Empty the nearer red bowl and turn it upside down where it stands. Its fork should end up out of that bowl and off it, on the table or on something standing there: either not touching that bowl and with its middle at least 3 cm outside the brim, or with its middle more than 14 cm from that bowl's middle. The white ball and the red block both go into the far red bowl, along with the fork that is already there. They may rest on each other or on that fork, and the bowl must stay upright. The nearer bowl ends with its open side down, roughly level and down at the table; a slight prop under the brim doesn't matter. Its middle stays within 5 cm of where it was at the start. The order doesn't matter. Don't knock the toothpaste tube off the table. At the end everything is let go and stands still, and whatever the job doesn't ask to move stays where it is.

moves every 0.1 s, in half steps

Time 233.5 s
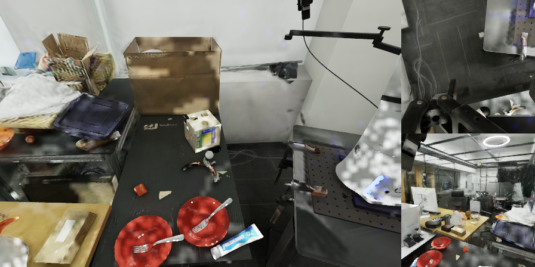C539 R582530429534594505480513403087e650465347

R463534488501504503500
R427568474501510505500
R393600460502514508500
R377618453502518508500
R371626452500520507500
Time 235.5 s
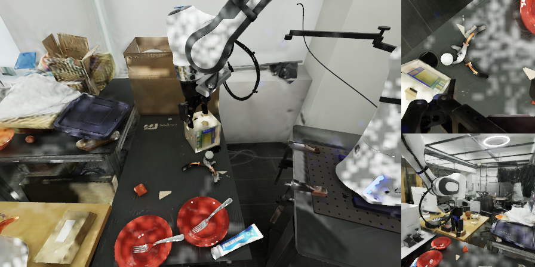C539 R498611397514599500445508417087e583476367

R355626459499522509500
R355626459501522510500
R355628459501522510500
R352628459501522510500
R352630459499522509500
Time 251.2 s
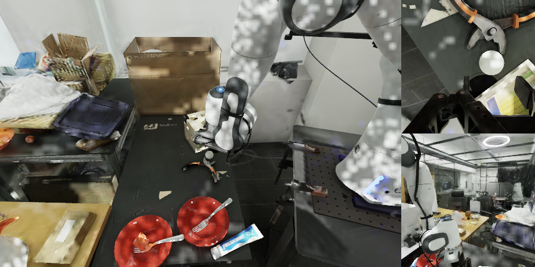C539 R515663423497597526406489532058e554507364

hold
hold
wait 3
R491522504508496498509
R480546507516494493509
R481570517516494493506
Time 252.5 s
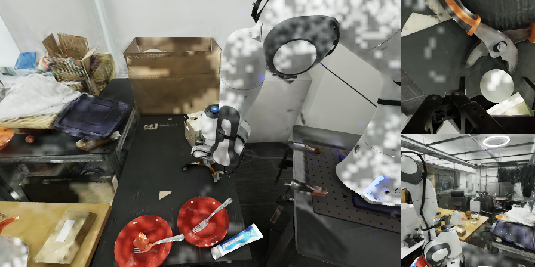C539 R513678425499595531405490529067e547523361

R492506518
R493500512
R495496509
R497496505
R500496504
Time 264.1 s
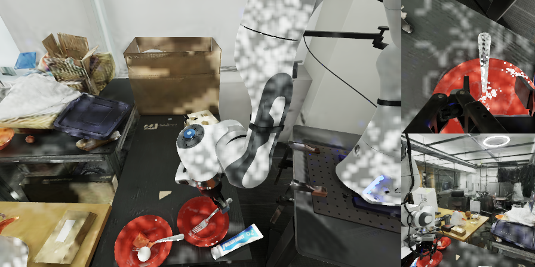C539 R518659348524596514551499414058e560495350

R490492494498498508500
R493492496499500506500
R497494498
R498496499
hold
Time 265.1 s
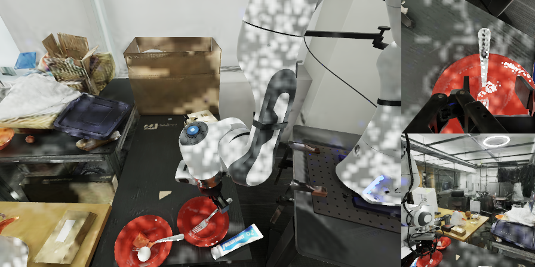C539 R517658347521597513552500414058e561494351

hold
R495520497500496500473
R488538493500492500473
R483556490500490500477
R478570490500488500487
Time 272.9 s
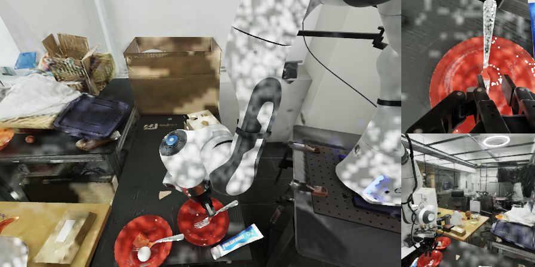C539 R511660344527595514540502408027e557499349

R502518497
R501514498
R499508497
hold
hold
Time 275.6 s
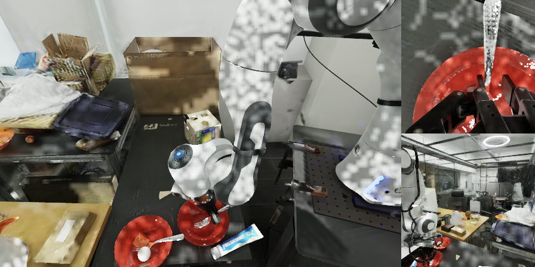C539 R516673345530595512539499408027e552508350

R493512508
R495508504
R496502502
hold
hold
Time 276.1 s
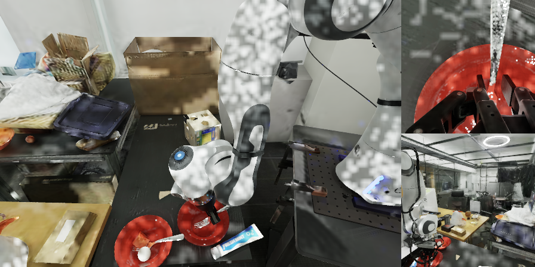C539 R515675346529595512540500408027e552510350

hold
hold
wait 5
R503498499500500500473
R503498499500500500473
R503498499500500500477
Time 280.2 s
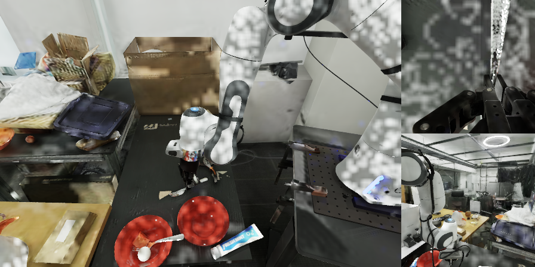C539 R488676377491599492556498417009e555518384

R485520505
R486518504
R489514503
R495508501
R497502501
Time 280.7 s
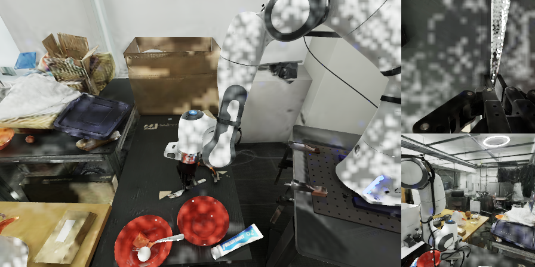C539 R487679377491599493557500418009e554521383

hold
R502496501
R502496501
R503496499
R503496499
R503496499
R503496499
R503496499
R503496499
R503496499500500500527
R503496499500500500527
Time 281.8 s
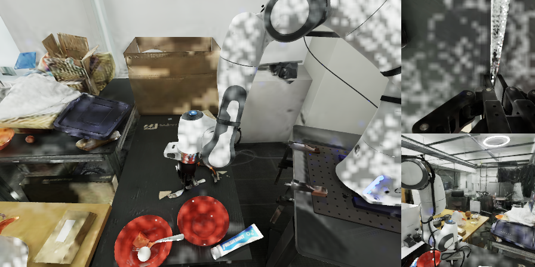C539 R486679378490599493558500418015e554521383

R503496499500500500526
R503496499500500500515
R503496499500500500506
R504496500
R504498500
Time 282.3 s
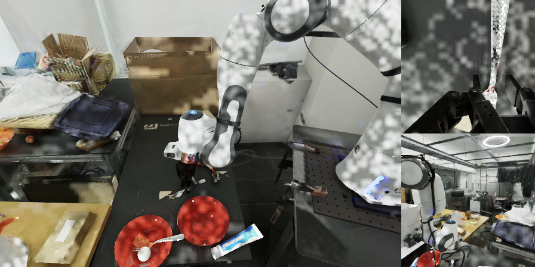C539 R486679378490599493557500418036e554521383

R504498500
hold
hold
hold
hold
R498466499
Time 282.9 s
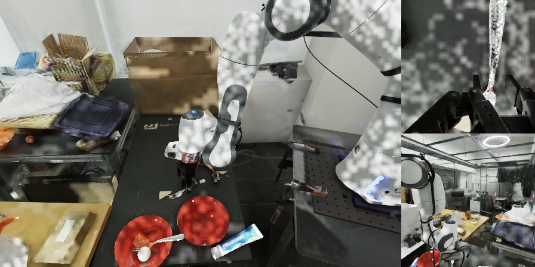C539 R487678378490599493558500418036e555519384

R498430499
R516396493483514497500
R537374485465526493500
R562394481445538491500
R577418487436542490500
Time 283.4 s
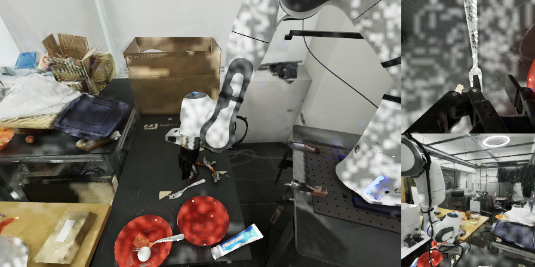C539 R490663375489597479545486412036e564510394

R582450488431546492500
R575472479428548492500
R562482469425550493500
R549486464424552495500
R537486464423554497500
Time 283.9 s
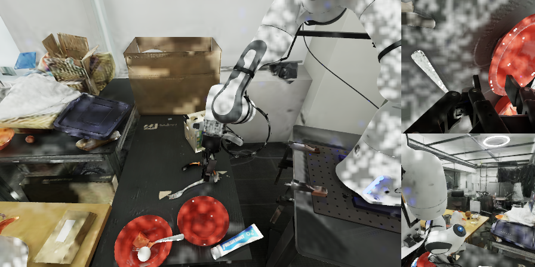C539 R508658373484582445515447417036e589515419

R533482468422554498500
R528480472422556498500
R526478476423556501500
R520494477425556502500
R516510477426556503500
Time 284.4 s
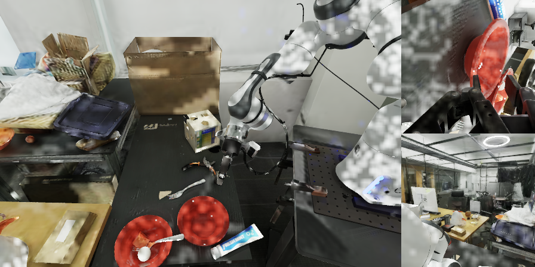C539 R519658367468557424489418444036e613531432

R496530484444542504500
R479546488462528505500
R467544497478516506500
R460534504487508506500
R462520513492504505500
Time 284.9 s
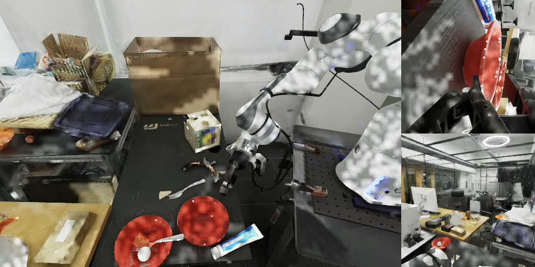C539 R522665362453538420481408467036e626551434

R471510518495502504500e485520498
R475506518
R480504518
R481502517
R483502518
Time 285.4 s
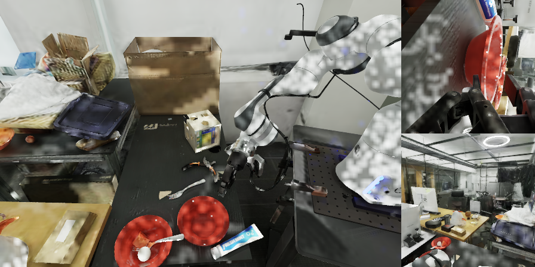C539 R521666363452537420481407468036e625553433

R484502516
R487500511
R489500503
R492498498
R496498495
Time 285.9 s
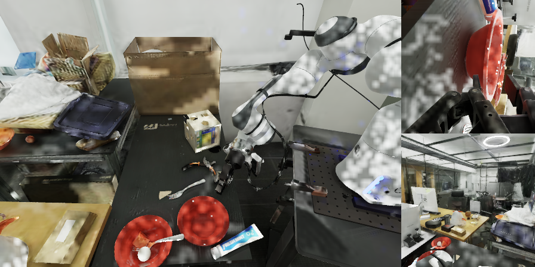C539 R519666364452536420482407469036e624553433

hold
hold
hold
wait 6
R494510490500502500494
R487520479500502500494
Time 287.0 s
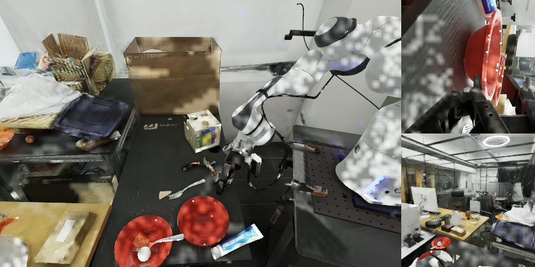C539 R519666364452536420482407469032e624554433

R482524468
R476530462
R475530464e457524494
R475528467e455516494
R481524477
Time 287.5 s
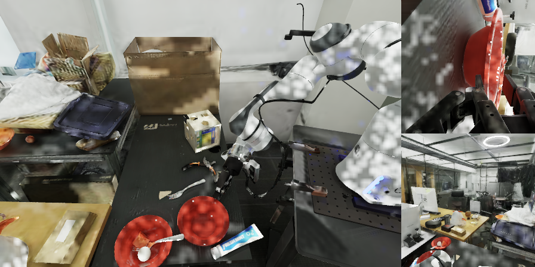C539 R516668358451534420482406471029e621558433

R486520485
R493516491
R495514497
R497512498
R497512498
R498512496
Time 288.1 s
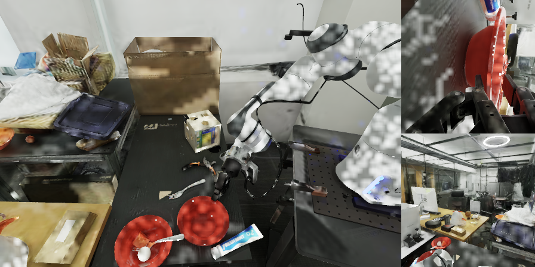C539 R514669357451535420482406470029e618558432

R499510495
R499508495
R499506497
R501504498
hold
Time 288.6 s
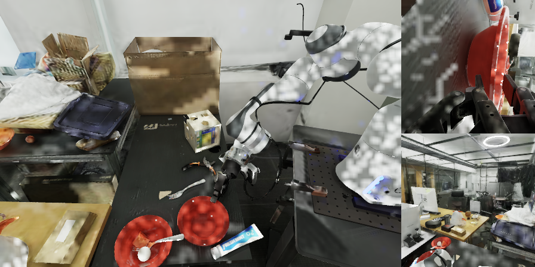C539 R514670356451536420482407469029e617559432

hold
hold
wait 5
R502498501500500500470
R502498501500500500470
R502498501500500500474
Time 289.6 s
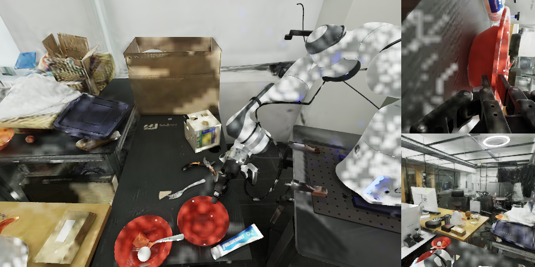C539 R514671356452536420482407469012e617559432

R502498501500500500485
R502498501500500500491
R502498501500500500491
R502498501500500500491
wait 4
R506480506497500501491
R510462511495500501491
R509420508482502499491
R508382507470504496491
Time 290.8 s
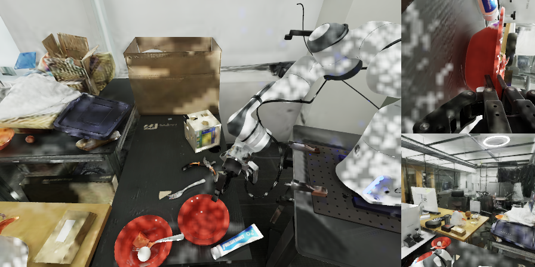C539 R514666357451533420482406473008e619557433

R504372505453514470492
R505380503443520443493e499400509
R505402499438524420493e474390505
R505422496439522406493
R504436493439520399493
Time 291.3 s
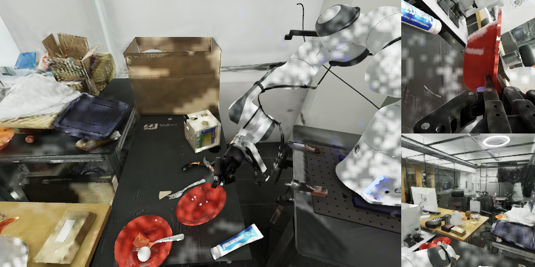C539 R514650359446523419446417512007e620544434

R503442490438520396493
R502448492438522396493
R501452494439522395493
R500460496439524395493e429400470
R502466497439526395493
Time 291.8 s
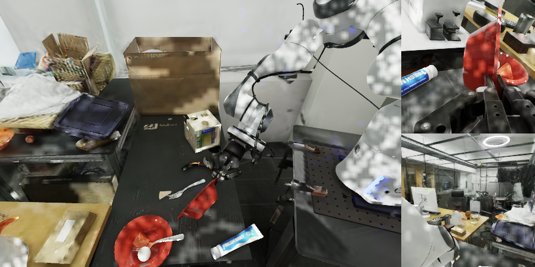C539 R513644358447525419416476548007e611529431

R504478498439526395493
R504484498439528395493
R502494497438530396493
R499500497438532396493
R497506498438532396493e428458460
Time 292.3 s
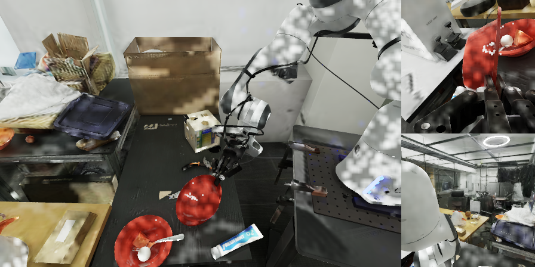C539 R514644357447529420432542560007e602521427

R494510499438534396493e427464459
R488514500439534395493
R487514499441534396493
R485528498445530405493
R487542499450528415493
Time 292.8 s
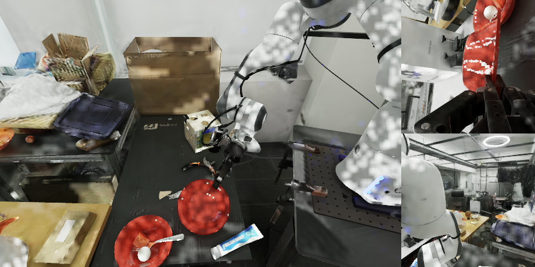C539 R514649358450535421495590543007e591518422

R488550497463520441493
R489556496475514464493
R488558493482508483493
R487560490484504491493
R487556490487502495493
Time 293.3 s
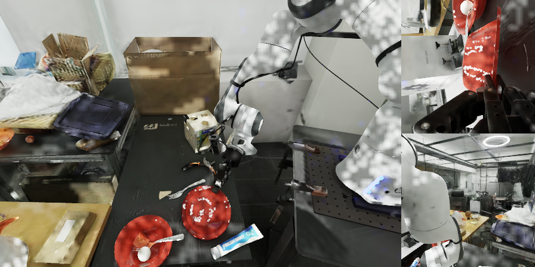C539 R514658359451537421516593534007e586523421

R487552490488502497493
R488542488492500498493
R492538490494498499493e475542495
R494532490495496497493
R496528491
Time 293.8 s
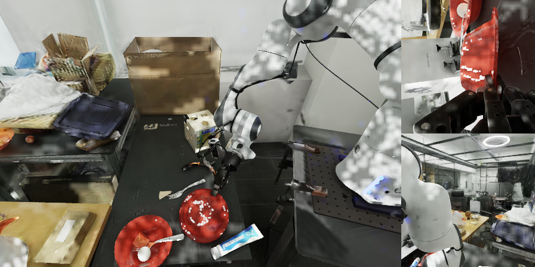C539 R513662359450535421517594530007e585528421

R494524490
R495520488
R497520489
R499518490
R500514493
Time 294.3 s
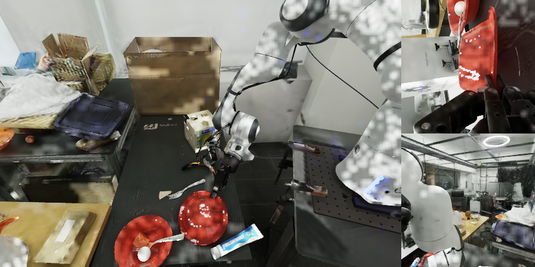C539 R512664358451534420517594530006e582530420

R500508496
hold
hold
R503498502
R503498502
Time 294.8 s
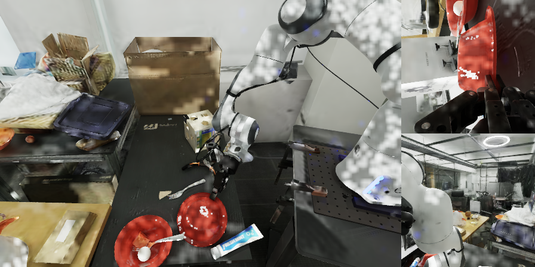C539 R512665357452534419518594529006e582531420

R503496502
R503496502
R502496501
R502496501
R502496501
R502496501
R502496501502500501540
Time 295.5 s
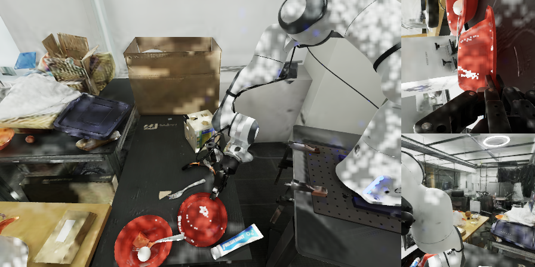C539 R512665357452534419518594529007e582531420

R502496501502500501540
R502496501503500499540
R499496497503502499540
R499498495505502499540
R495500492506502497540
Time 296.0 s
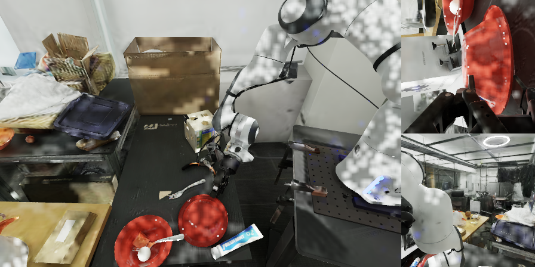C539 R513667358452536420519593531051e582531420

R493500489506502497540
R490500489508502498531
R488502488509502496522
R488504486510502494512
R490504489513502494500
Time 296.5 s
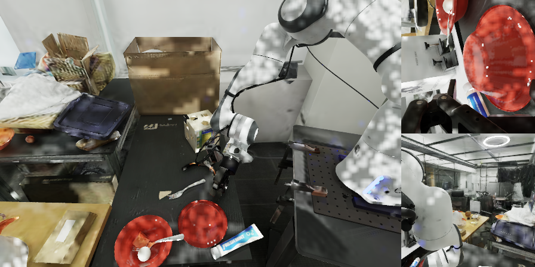C539 R513668357454541421521591535088e581530419

R492504493514502492500
R498504503518502490500
R505504512520502489500
R510498522520502489500
R516492528520502489500
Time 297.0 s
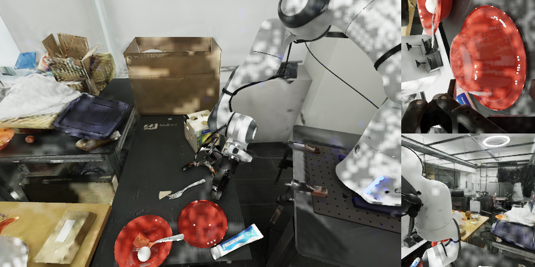C539 R513671358457552426526586545088e578527417

R520468533515504490500
R523446537511504493500
R522420534506504494500
R521402531502504497500
R518420520
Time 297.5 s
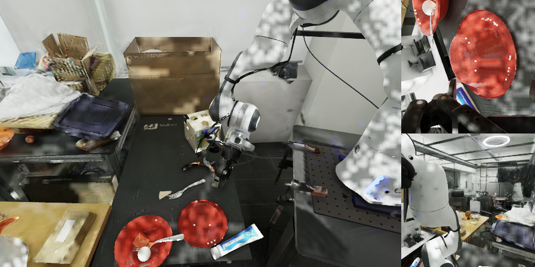C539 R517662366459560431530580552088e580514414

R513442505e515440479
R508464495e508466486
R503480490495502501500
R499486490495504501500
R496488491495504501500
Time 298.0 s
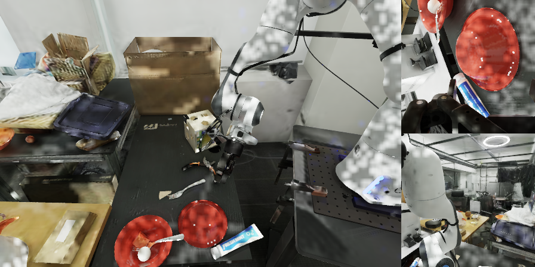C539 R518658367459560431530580552088e582508412

R496490495
R497492498
R497494501
hold
hold
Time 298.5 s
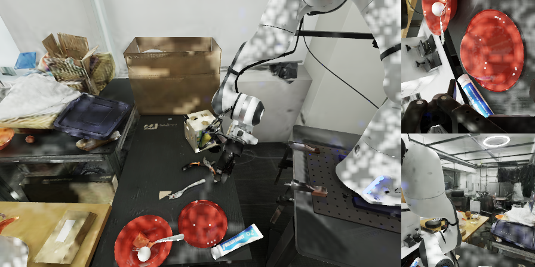C539 R518656366458559431531581550088e582507411

hold
hold
hold
hold
hold
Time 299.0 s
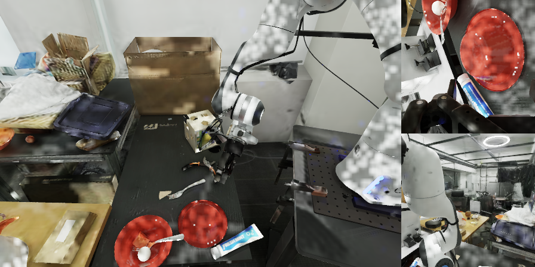C539 R518656366458559431530581551088e581507411

hold
hold
hold
hold
hold
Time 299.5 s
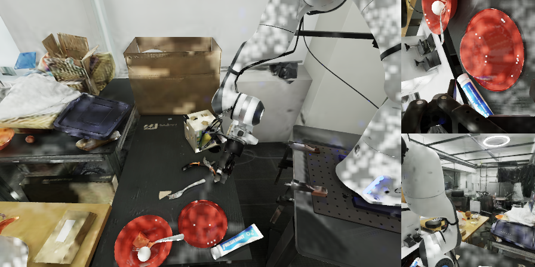C539 R518656366458559431530581551088e581507411

hold
hold
hold
hold
hold
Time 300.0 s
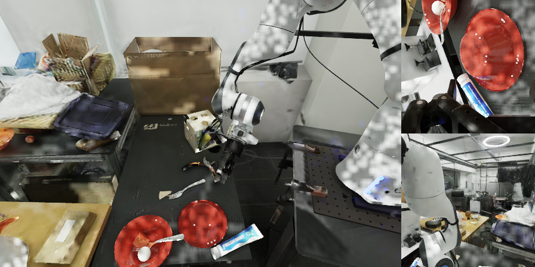C539 R518656366458559431530581551088e581507411

done
